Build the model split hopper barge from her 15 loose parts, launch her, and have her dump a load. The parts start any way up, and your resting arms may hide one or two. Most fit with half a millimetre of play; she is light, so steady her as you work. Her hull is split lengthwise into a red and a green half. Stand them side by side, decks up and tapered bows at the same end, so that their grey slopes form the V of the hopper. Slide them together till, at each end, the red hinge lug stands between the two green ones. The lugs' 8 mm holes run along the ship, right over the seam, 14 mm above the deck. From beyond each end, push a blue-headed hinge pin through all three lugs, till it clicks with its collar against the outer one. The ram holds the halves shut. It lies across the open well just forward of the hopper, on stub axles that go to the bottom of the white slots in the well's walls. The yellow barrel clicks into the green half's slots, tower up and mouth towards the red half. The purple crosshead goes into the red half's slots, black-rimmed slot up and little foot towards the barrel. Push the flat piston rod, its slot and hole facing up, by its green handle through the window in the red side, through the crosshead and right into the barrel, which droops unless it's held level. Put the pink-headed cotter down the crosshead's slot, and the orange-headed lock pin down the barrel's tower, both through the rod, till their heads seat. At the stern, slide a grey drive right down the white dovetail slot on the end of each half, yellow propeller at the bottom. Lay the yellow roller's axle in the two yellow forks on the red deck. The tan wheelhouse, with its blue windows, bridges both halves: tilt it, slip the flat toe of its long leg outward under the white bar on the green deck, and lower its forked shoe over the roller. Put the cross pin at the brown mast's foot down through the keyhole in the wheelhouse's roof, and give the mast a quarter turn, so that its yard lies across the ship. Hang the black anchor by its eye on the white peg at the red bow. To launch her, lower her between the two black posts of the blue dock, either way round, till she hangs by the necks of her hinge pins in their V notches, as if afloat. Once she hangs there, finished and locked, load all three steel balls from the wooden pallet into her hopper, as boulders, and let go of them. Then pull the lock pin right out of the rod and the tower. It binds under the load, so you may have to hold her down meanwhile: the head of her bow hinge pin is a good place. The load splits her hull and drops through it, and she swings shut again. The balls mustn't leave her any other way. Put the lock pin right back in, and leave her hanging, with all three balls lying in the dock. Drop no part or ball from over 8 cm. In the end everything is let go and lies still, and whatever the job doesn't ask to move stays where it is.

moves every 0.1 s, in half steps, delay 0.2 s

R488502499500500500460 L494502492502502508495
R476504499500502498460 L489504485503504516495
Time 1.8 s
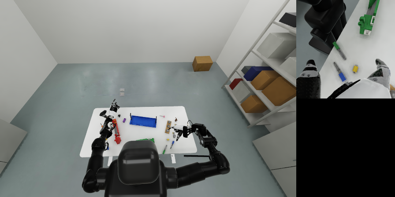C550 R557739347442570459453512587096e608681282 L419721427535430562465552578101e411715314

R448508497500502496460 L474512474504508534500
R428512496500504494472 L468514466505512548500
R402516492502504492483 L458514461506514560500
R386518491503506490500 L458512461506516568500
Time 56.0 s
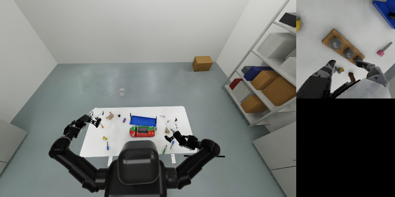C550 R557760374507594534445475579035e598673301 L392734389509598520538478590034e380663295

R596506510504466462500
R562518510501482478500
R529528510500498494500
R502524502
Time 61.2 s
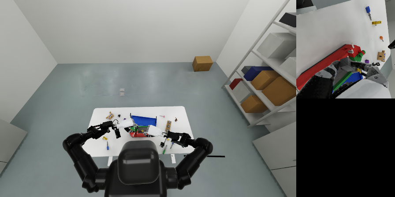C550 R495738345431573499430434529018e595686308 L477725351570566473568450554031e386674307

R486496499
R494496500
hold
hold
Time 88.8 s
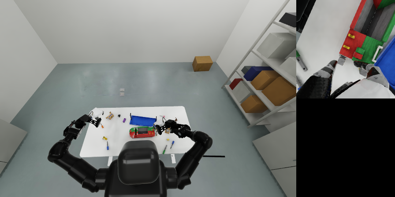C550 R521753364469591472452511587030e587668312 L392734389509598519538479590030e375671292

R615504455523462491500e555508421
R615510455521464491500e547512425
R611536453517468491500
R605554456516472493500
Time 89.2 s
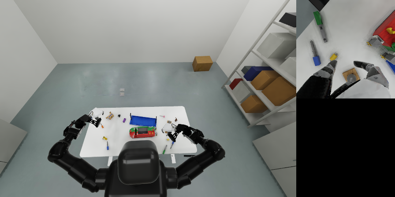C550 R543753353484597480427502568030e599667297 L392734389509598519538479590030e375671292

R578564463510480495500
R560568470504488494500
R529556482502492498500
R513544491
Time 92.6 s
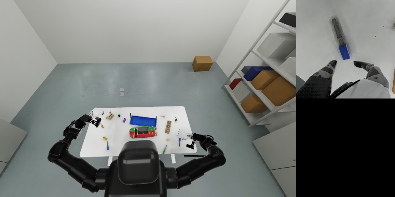C550 R585773352502600506413499549030e604677292 L392734389509598519538479590030e375671292

R498526498
R500514500e504518496
R498508498e504512492
R507510488496502500467
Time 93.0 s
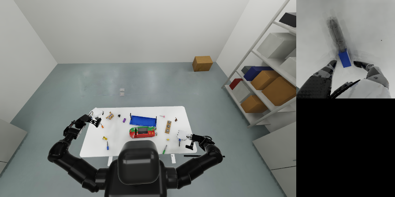C550 R584778352503600506413499549030e603681294 L392734389509598519538479590030e375671292

R504504494498500498467
R500500500500500500489
R500500500500500500489
R500500500500500500489
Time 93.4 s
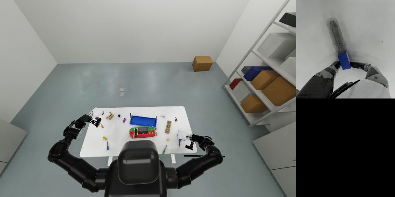C550 R585780351503600505413500549016e604682293 L392734389509598519538479590030e375671292

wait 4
R500488500
R500478500
R483462509502508504490
R465450518504516508490
R436446532501536516490
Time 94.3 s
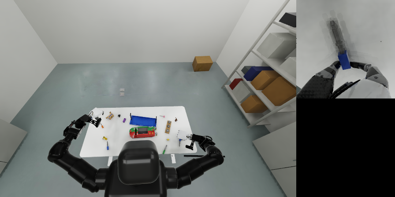C550 R584777351503600504413500550016e604680292 L392734389509598519538479590030e375671292

R417452541497556520490
R414462537489562519490
R420468531483564515490
R426472528477562511490e491502521
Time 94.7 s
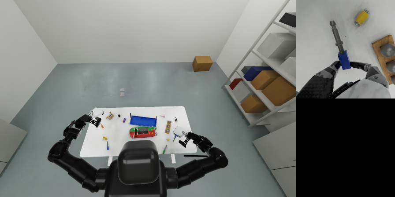C550 R573769357494600504429493571016e605676289 L392734389509598519538479590030e375671292

R424474525471558510490e483508541
R431484518465558508490
R429482522464554506490
R430478524470542504490
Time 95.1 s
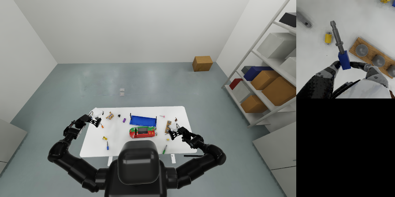C550 R558763364483598490478506597016e602676294 L392734389509598519538479590030e375671292

R440480524476532501490
R453484519484522499490
R463488518490514501490
R479494509494506502490e473480522
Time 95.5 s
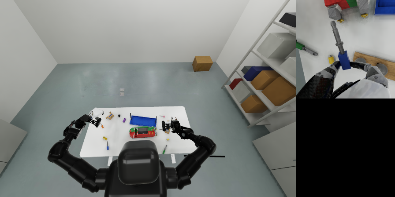C550 R548760367475594477507526596016e595676306 L392734389509598519538479590031e375671292

R492496504e483480511
R494488508
R496494506
hold
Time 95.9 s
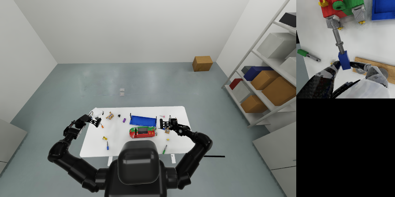C550 R544759369474593473513531594015e590674311 L392734389509598519538479590031e375671292

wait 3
L503506488500502500495
L505512476500504500495
L511524451496512502500
L516532431494520504500
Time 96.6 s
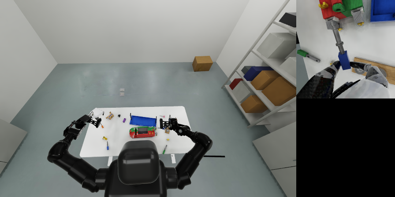C550 R543758370473593474513530594015e590674311 L393735387510598519539479589031e375670290

L522544409492530504500
L524550395492538506500
L525554389490546505500
L525552389488548505500
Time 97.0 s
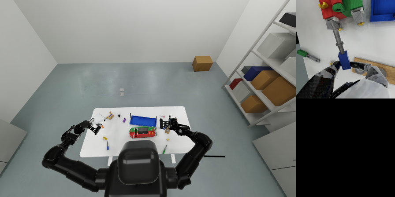C550 R543758370473593474513530594015e590674311 L397741375510598515552482583030e372670285

L525554391488548507500
L529554392488548507500
L529554392488544505500
L529554394490540505500
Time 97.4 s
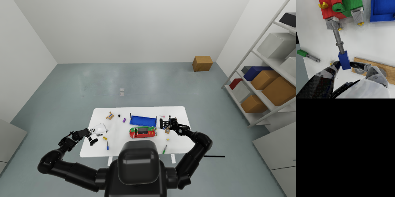C550 R543758370473593474513530594015e590674311 L403753350507600502582493557030e370670279

L526552409492530504500
L522550427494520502500
L511544459496510500500
L505538482
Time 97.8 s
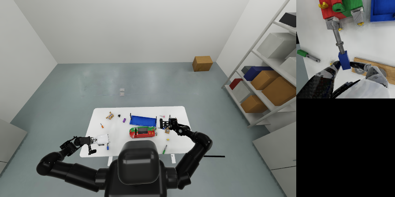C550 R543758370473593474513530594015e590674311 L408764330503600495594499535030e370671278

L502522496
L500508496
hold
hold
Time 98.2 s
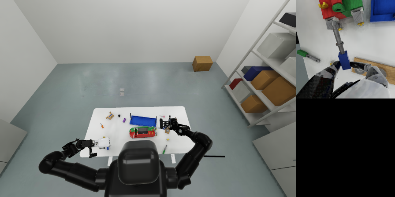C550 R543758370473593474513530594015e590674311 L409770327503600493595499532030e370673280

L500512500
L500524500
L500534498
L500540496
L502534496
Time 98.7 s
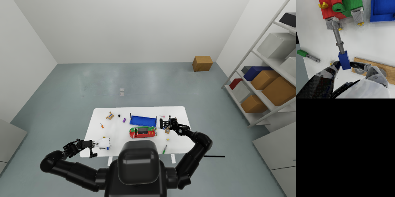C550 R543758370473593474513530594015e590674311 L409772327503600494595499532030e370674281

L502524496
L500512500
L500504500
L500500500500500500473
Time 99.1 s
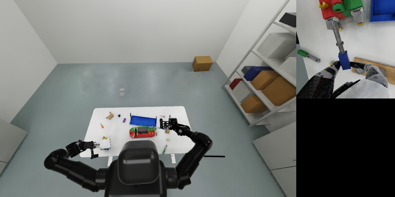C550 R543758370473593474513530594015e590674311 L409778326503600493595499532030e371677284

L500500500500500500473
L500500500500500500491
L500500500500500500490
L500500500500500500490
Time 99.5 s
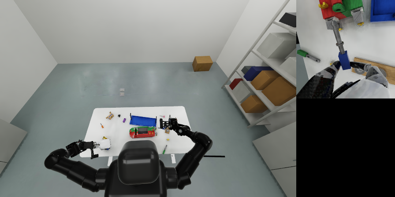C550 R543758370473593474513530594015e590674311 L409778326503600493595499532014e371678285

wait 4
L500490500
L500480500
L511468521502498500490
L520462539502496500490
L540470573502492500490
L552484593502488500490
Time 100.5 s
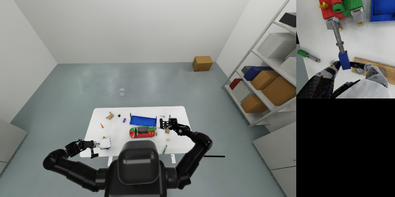C550 R543758370473593474513530594015e590674311 L410775328503600493594500533014e371676285

L564494606504488500490
L566498606502486500490
L568498608500484498490
L568500608502484498490
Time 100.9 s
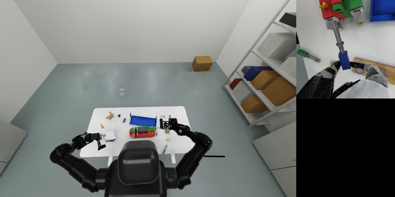C550 R543758370473593474513530594015e590674311 L420772346503600493590500543014e375678294

L566502602502486500490
L564504598502490500490
L552514575502494500490
L539526550
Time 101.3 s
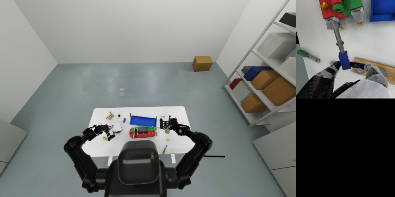C550 R543758370473593474513530594015e590674311 L431773367504600494584500554014e385684307

L521532521
L510528507
L502516498
L502506498
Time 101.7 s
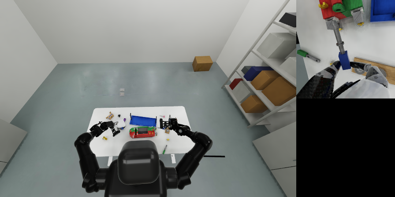C550 R543758370473593474513530594015e590674311 L437777377504600495583499555014e394689314

hold
hold
L502500500500500500524
L502500500500498500524
L502500500500498500516
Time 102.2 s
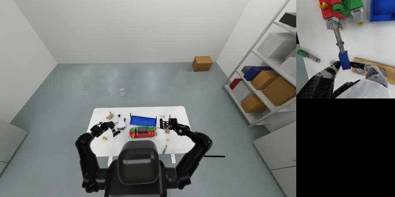C550 R543758370473593474513530594015e590674311 L438778377504600495583499555014e394690314

L500500500500500500505
hold
hold
hold
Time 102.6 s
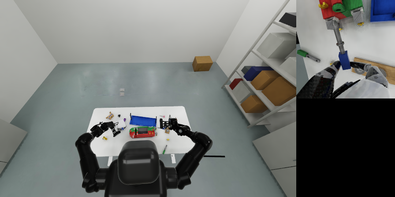C550 R543758370473593474513530594015e590674311 L438778377504600495583500556028e394690314

L500488500
L500478500
L500452502506500504500
L502436502509498511500
L506422500523496525492
L508418496536496538492
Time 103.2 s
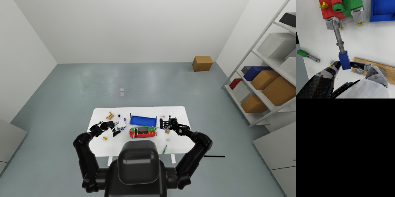C550 R543758370473593474513530594015e590674311 L438773376502600496583501556028e392686313

L517412489543498547500
L519412487545498553500
L525414485539500546500
L529420486534500538500
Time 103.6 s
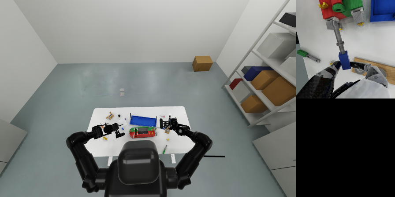C550 R543758370473593474513530594015e590674311 L439758375472594520578511561026e391673311

L520460493521500521500
L514498497508504508500
L500510500
L498506500
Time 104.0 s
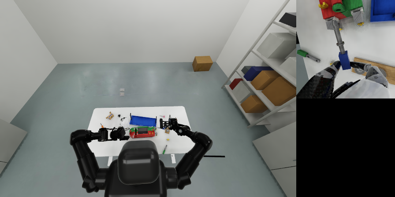C550 R543758370473593474513530594015e590674311 L443747373452580537575515565026e396668314

hold
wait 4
L498514500
L496528502
L494550502
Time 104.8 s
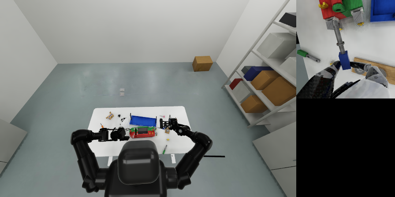C550 R543758370473593474513530594015e590674311 L443748373451579537575516564026e397669314

L494562504
L492572500e498556508
L492572502e496560504
L490576499
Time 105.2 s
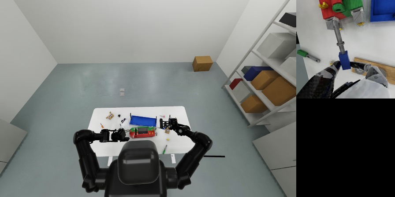C550 R543758370473593474513530594015e590674311 L441758374451579538575516564026e398675316

L490574501
L488566503
L488560505
L490542505e494540492
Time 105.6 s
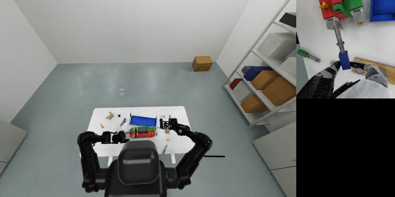C550 R543758370473593474513530594015e590674311 L439772375451579537575516564026e399686317

L494528502e489534489
L494516498
L494506498
L498500500500500500478
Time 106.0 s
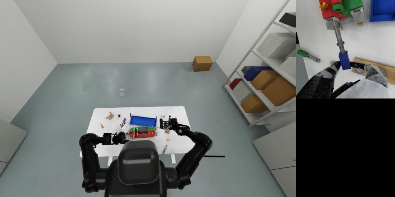C550 R543758370473593474513530594015e590674311 L438779377452579538575516564026e399692317

L498502500500500500478
L498500500500500498490
L498500500500500498490
L498500500500500500490
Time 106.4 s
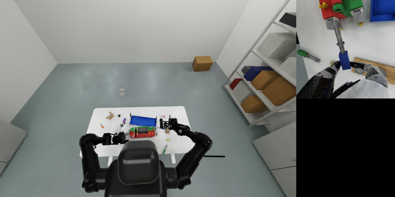C550 R543758370473593474513530594015e590674311 L438779376452579538575516564015e398693316

hold
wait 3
L500488500
L500476500
L498462502491492489490
